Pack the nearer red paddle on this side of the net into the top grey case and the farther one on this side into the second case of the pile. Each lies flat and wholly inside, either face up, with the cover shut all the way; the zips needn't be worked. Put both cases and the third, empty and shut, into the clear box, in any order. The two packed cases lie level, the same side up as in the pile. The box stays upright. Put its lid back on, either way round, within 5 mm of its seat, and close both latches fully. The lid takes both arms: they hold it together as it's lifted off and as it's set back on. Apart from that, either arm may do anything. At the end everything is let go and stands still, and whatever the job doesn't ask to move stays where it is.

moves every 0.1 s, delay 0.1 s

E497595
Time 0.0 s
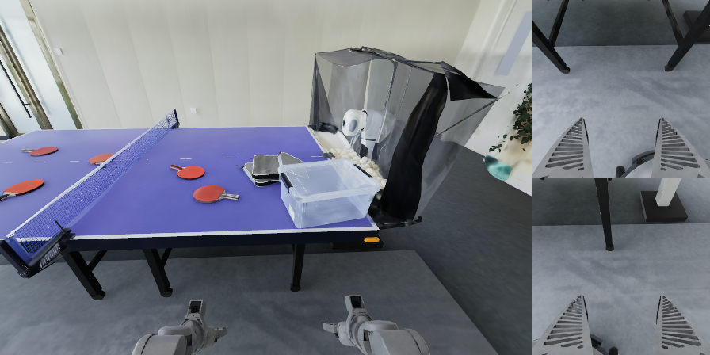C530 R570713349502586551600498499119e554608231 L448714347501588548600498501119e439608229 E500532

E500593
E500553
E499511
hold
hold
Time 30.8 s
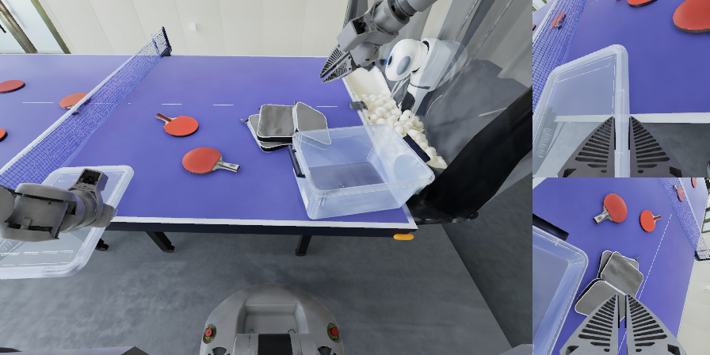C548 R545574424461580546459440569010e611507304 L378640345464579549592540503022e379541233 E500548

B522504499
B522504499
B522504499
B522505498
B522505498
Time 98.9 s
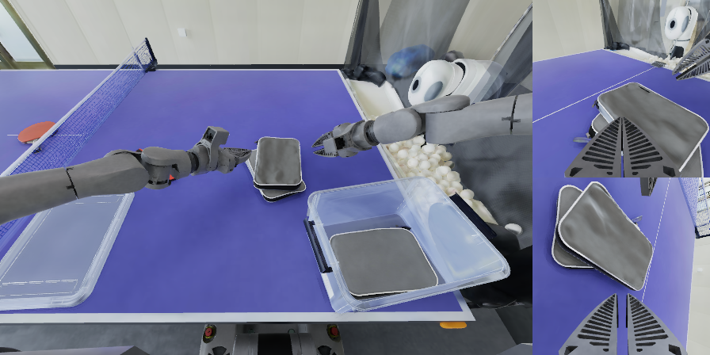C549 R545630400460573556470432567014e623532287 L485631396556548567576501436000e389547281 E500548

L492517506
L497508502
hold
hold
hold
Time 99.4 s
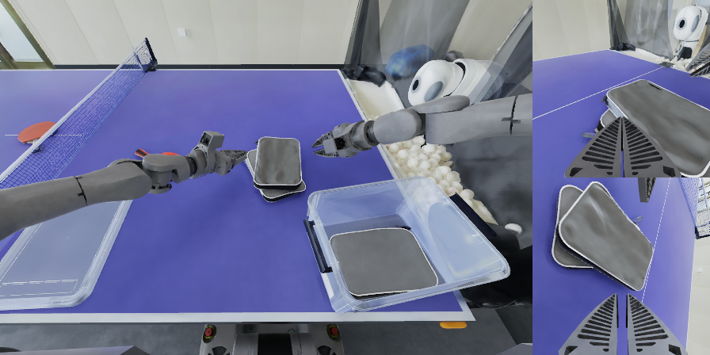C549 R545631400460573556470432567014e623533287 L481636400555547569578500438000e390551281 E500548

hold
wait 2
R498505500 L501505501
R495511500 L502509503
R489524501 L505521507
R486534503 L508530510499502500500
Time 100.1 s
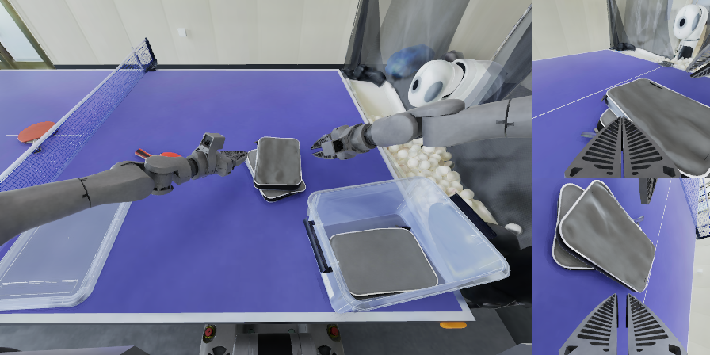C549 R543634401460572556470432566014e622534288 L482638401555546569578501438000e392553282 E500548

R486535501500501501500 L512530508
R488531500 L513523506
R490522500 L513514502
R491514500 L511509499
R491505501 L506504500
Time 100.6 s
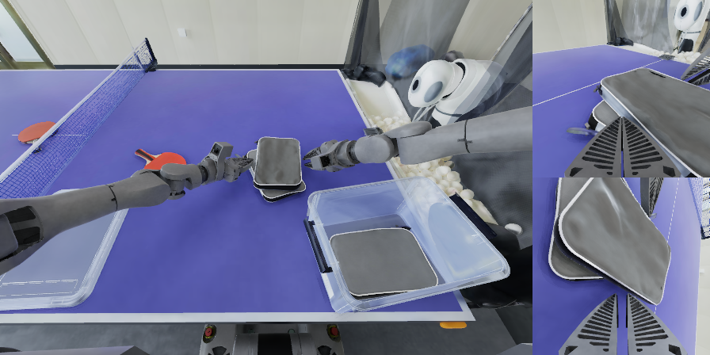C549 R538648401460572556470431566014e617540294 L487650404556547568577500436000e399560287 E500548

R491500501 L502502500
R494498502
R495498501
R496498500
R497498500
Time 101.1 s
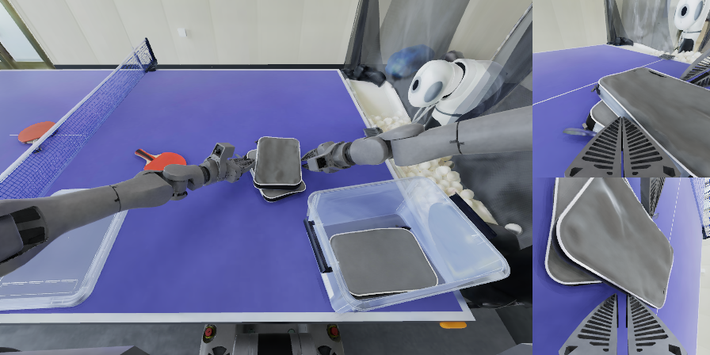C549 R536649402460572557470431566014e616541295 L487650404556547568577500436000e400561287 E500548

R497498500
R497498500
R497498500
R498498500
R498498500
R499498500
hold
R499493500500499499500
R499487499
R498480499502497499507
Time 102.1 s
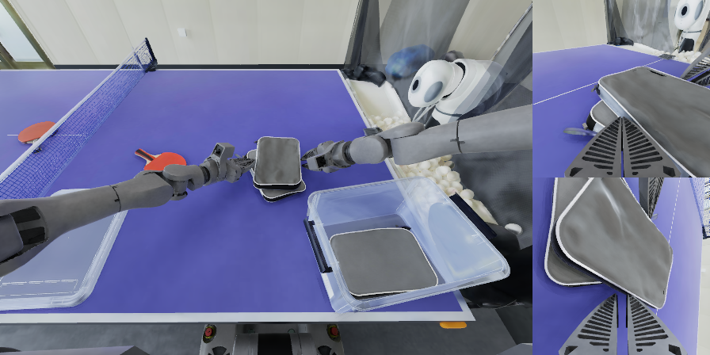C549 R536648401460572556470432567014e616541295 L487650404556547568577500436000e400561287 E500548

R498477498503494499507
R496475497504492501517
R493473497505492503514 L500500499
R489474495502496507521
R487476494499499511515 L500499499
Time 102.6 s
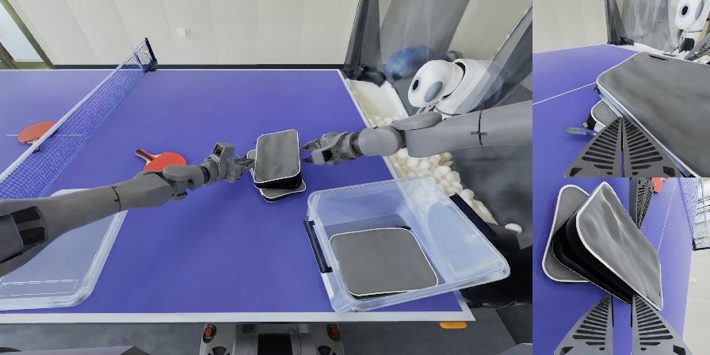C549 R535637401454569556466428560034e620537292 L487651404556547568577500437000e399561287 E500548

R482477493493507518517 L500498499
R480479492487513522511 L500498499
R484483492490509516509 L500498499
R489483494495504509500e505506491 L499498500
R488480497501498502500e503502495 L497498500
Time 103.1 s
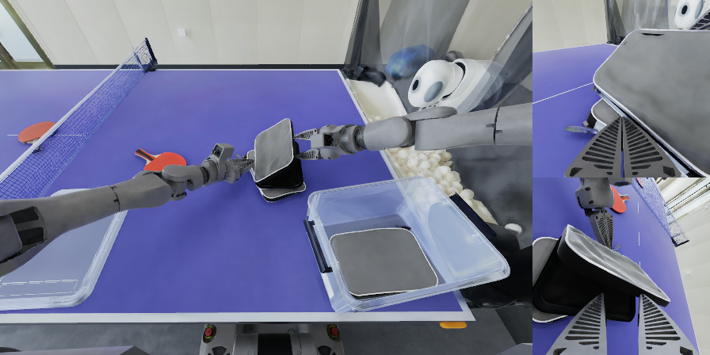C549 R526625399442561555494430571056e622537288 L487651404556547568577500436000e399561287 E500548

R491483499504495496500 L494498501
R489484504508491492500 L485492502
R486484508509488490500 L476485503
R487491508509484488500 L468469500
R490495510510482487500 L463458497
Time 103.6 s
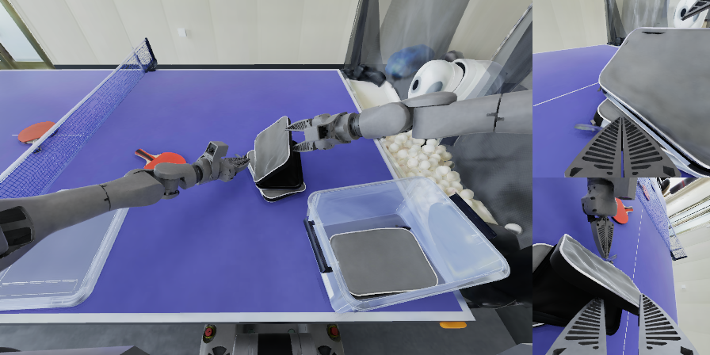C549 R519617399440560552478424562057e620536291 L481647403557547567576500436000e396558285 E500548

R492498510510482486500 L465460495
R491498509510482486500 L469465495
R491499509510482487495 L479476497
R493502508510481487495e483498517 L485483499
R494506506510482487489 L493491500e496498493
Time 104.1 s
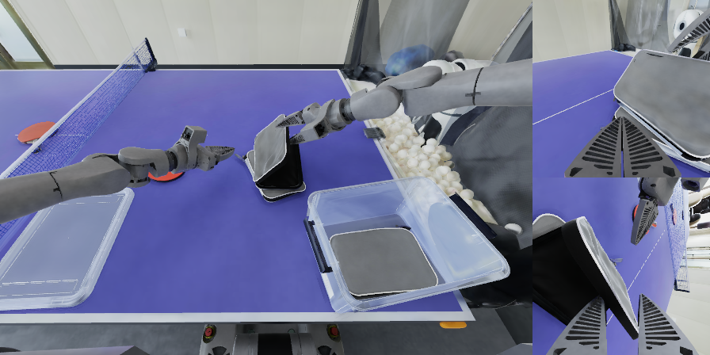C549 R513616404438565544445424535054e613532300 L469632400557547568577500436000e387546278 E500548

R494509504509483487493 L496495501e498502495
R495508503508486489492 L499506496
R497506503506488491500 L500504497
R499504503504492494500
R501502502503496496500
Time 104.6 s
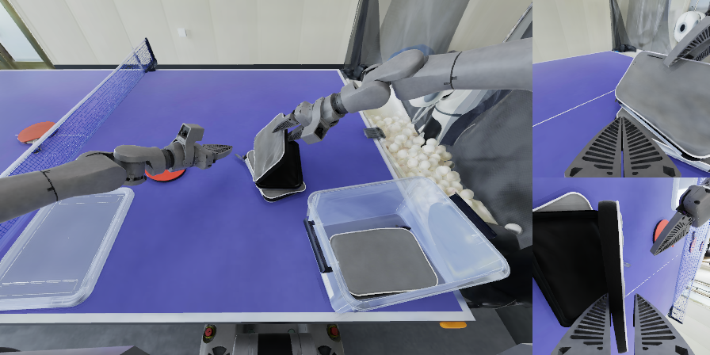C549 R509619405440570538426433508039e606531306 L468630400557547568577500436000e386546276 E500548

R503501501502498498500
R503500502
R504501502500500499461
R504501501500500499461
R504501501500500499481
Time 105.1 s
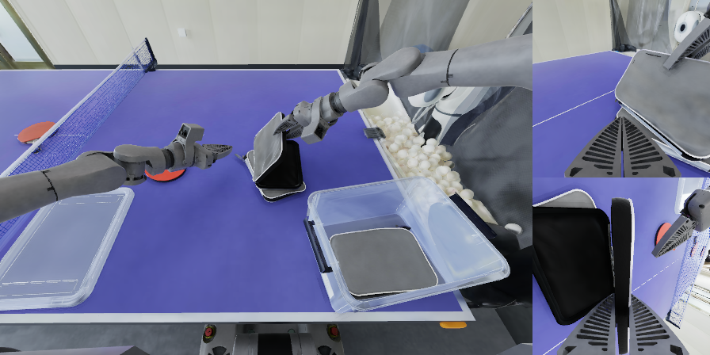C549 R509619405440571537425434505018e605531307 L468630401556547568577500436000e386546276 E500548

R503501501500501499485
R502501501500501499485
R502501500500500500485
R502501500
hold
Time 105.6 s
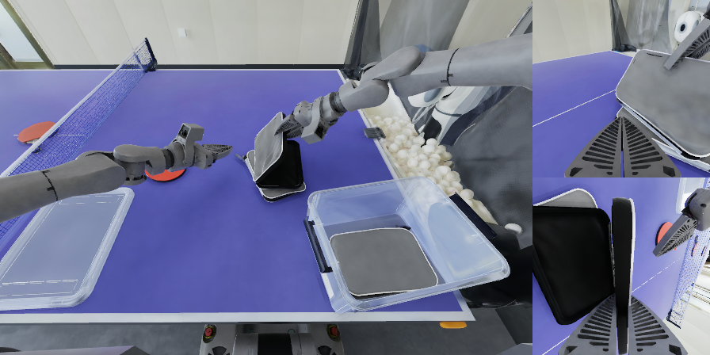C549 R509619406441571538425434505015e605531307 L468630401556547568577500436000e386546276 E500548

hold
hold
R501494499 L499494497500500501514
R501488498500501500490 L498489493500500502506
R503471497 L496477485500498506507
R503457499501502500490 L496467479499497509500
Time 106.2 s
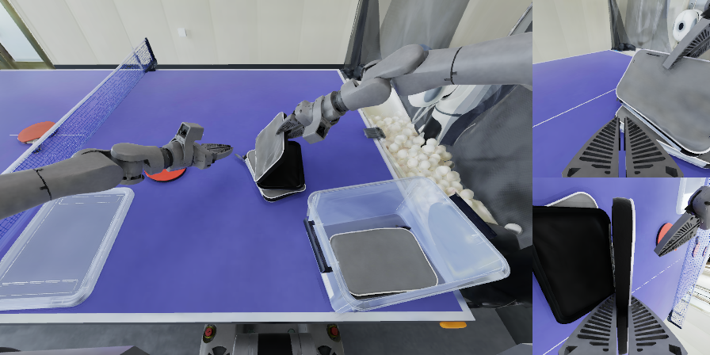C549 R510617404441572537424435506015e606529306 L467628398555549568577502436006e385543273 E500548

R504446499501503500490 L497455471499498511512
R503441499501503501490 L497449466500498513511
R504439500501503501490 L499448465501499513515
R504440498501502500490 L501450466501500512510
R503439498502505500490e511486488 L505468454498500512515e498497471
